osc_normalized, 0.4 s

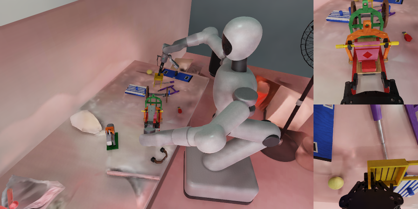R 491 -490 72, 26 0 -97, -1 100 0, 5. L 476 121 91, 6 -86 -51, -100 -7 0, 55. Camera 349 975 1016, 8 -74 -66, -99 -11 0

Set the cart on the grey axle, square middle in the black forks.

[-0.007, 0.021, -0.029, 0.005, -0.009, 0.057, 1.00, 0.000, 0.000, 0.000, 0.000, 0.000, 0.000, -0.56]
